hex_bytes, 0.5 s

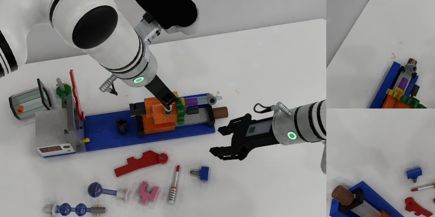R 113 654 265, -59 79 16, -40 -11 -91, 43. L 3 559 312, 26 94 22, 63 1 -78, 0. Camera 785, 0 89 46, 100 0 0

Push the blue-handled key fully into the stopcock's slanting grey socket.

91B87E88979A8155E9516800800800800800800FFF
